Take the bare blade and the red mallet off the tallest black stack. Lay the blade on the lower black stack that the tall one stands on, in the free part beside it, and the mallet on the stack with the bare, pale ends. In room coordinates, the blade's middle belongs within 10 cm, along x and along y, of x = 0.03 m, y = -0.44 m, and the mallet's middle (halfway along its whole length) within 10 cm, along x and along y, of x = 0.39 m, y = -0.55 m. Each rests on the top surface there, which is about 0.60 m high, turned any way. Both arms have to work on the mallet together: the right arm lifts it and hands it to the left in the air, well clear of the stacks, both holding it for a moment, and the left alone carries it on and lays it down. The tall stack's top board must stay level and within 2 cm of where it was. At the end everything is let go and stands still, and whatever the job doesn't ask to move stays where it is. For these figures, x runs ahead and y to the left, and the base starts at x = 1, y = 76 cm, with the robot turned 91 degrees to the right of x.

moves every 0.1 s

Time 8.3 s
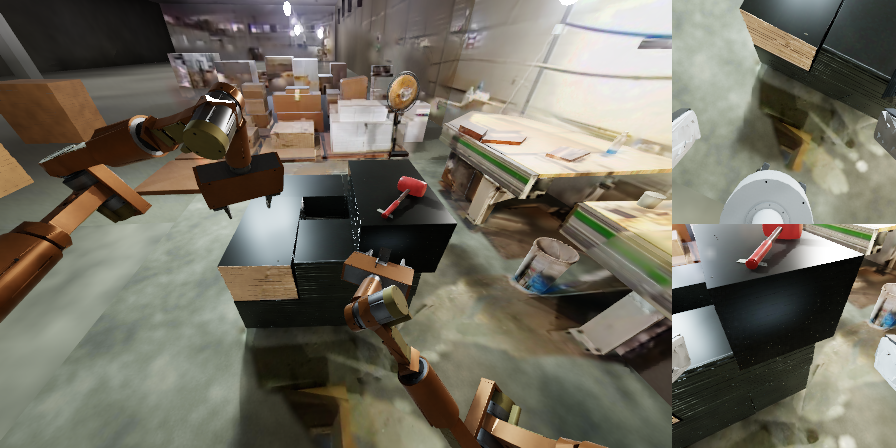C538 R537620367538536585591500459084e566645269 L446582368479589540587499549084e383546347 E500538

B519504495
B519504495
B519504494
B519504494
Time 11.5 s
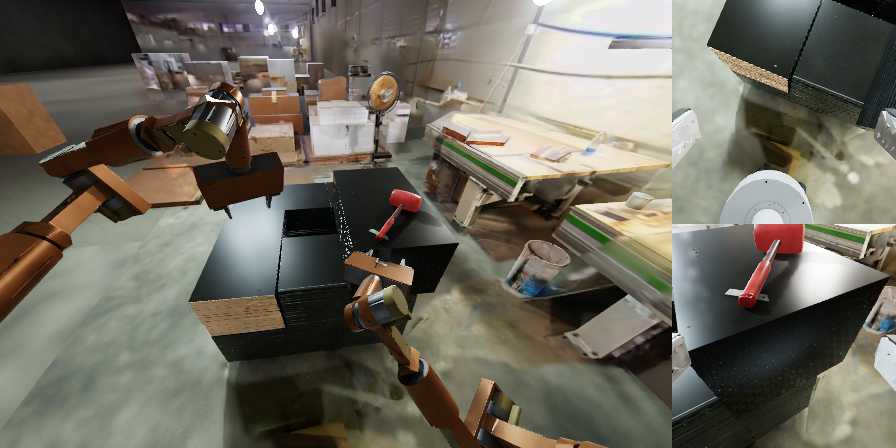C537 R540619367538536585591500459084e568644270 L449581369479589540588499548084e386545349 E500538

B519504495
B519504495
B519504495
B518504495
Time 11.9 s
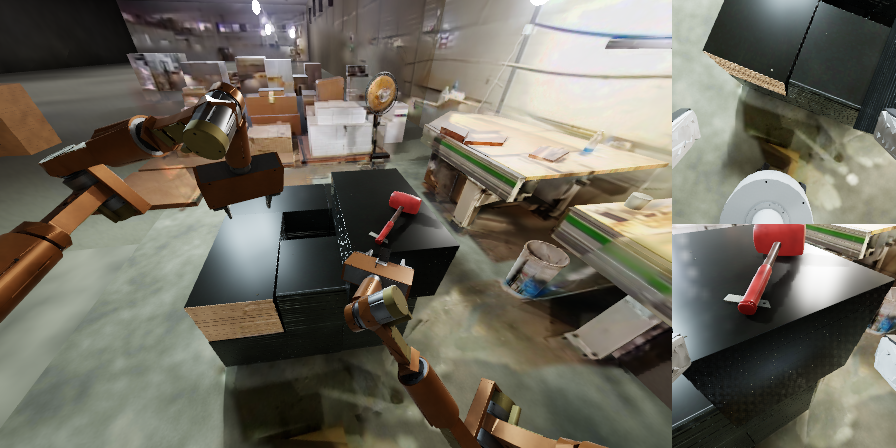C538 R538615365538536585591500459084e567640267 L447577366479589540587499549084e384541345 E500538

B518504494
B518504494
B519504494
B519504495
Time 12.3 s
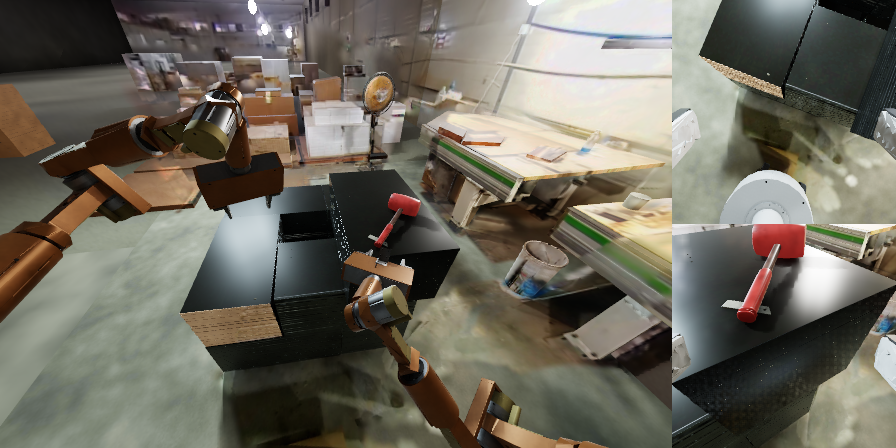C538 R537620367538536585591500459084e566645269 L447581368479589540588499548084e384546348 E500538

B519504495
B519504495
B518504495
B518504494
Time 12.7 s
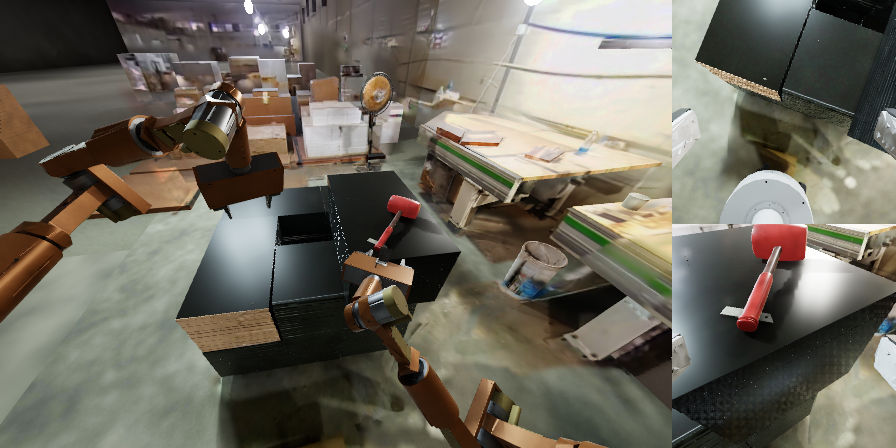C538 R537619368538536585591500459084e566644270 L447581370479589540588499548084e383545349 E500538

B518504494
B519504495
B519504495
B519504495
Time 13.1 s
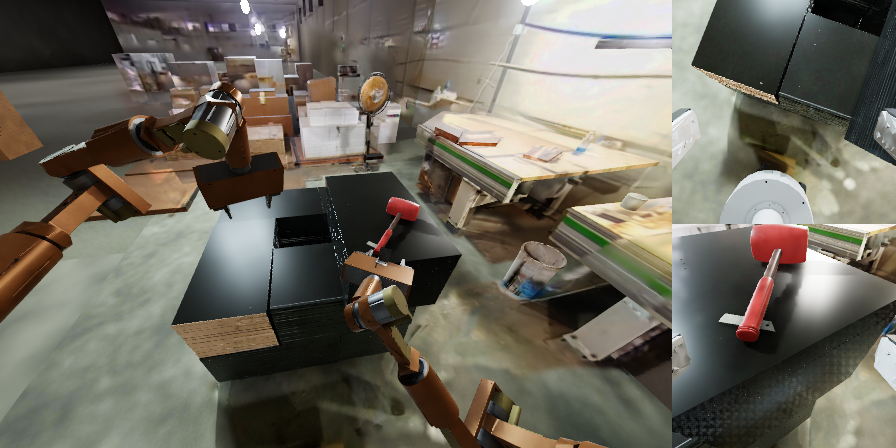C538 R543618365538536585591500459084e572643268 L453579367479589540588499548084e390544346 E500538

B519503495
B519503494
B519503494
B519503494
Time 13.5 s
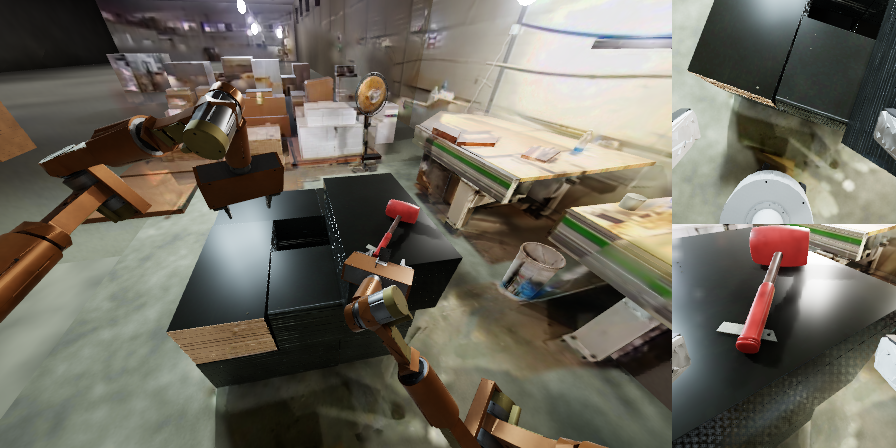C537 R536616370538536585591500459084e564641273 L445578372479589540588499548084e382542352 E500538

B518503495
B518503495
B518503495
B519503495
